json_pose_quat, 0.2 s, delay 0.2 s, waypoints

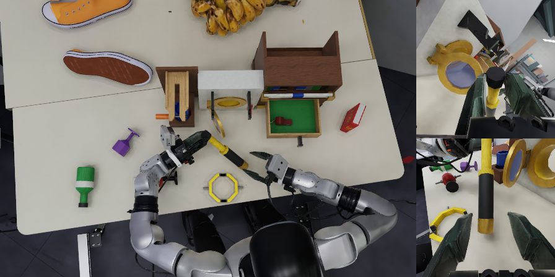R 249 -29 72, 55 78 -31, 79 -60 -10, 50. L 338 80 144, 36 -93 9, -68 -19 71, 24. Camera 140 118 1106, 19 -4 -98, -21 -98 0
{"right": {"position": [0.249, -0.029, 0.072], "rotation": [0.297, -0.737, -0.334, -0.508], "gripper": 0.050}, "left": {"position": [0.338, 0.080, 0.144], "rotation": [0.620, 0.661, -0.136, 0.401], "gripper": 0.024}}

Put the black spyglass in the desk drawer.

{"right": {"position": [0.242, -0.028, 0.069], "rotation": [0.304, -0.739, -0.333, -0.501], "gripper": 0.051}, "left": {"position": [0.338, 0.081, 0.145], "rotation": [0.619, 0.661, -0.136, 0.402], "gripper": 0.007}}
